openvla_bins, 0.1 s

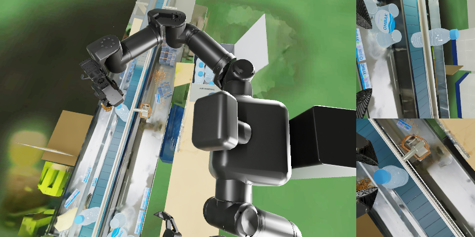R -299 -81 894, 0 34 94, -75 63 -22, 39. L -134 452 799, -75 -10 65, 39 -87 32, 95. Camera 1242, 0 -34 -94

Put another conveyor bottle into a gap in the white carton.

128 128 128 128 128 128 109 128 128 128 128 128 128 255
